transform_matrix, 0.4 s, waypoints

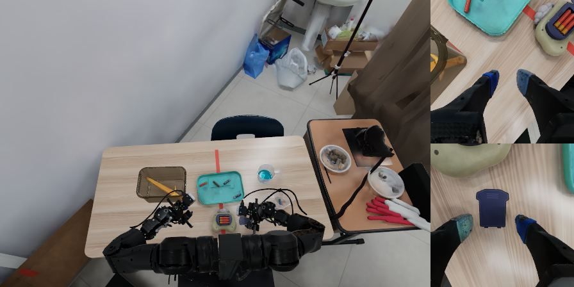R 207 -126 24, 7 34 -94, 98 -20 0, 54. L 232 151 129, 34 -41 -85, -76 -65 0, 24. Camera -109 45 1244, 53 -2 -85, -4 -100 0
right matrix: 0.183 0.981 0.070 0.207 0.918 -0.196 0.344 -0.126 0.351 0.001 -0.936 0.024; gripper: 0.054
left matrix: 0.546 -0.764 0.344 0.232 -0.647 -0.645 -0.407 0.151 0.532 0.000 -0.847 0.129; gripper: 0.024

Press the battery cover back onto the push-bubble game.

right matrix: 0.180 0.981 0.068 0.206 0.911 -0.192 0.366 -0.115 0.372 -0.003 -0.928 0.021; gripper: 0.055
left matrix: 0.543 -0.765 0.347 0.231 -0.646 -0.644 -0.410 0.151 0.537 -0.001 -0.844 0.128
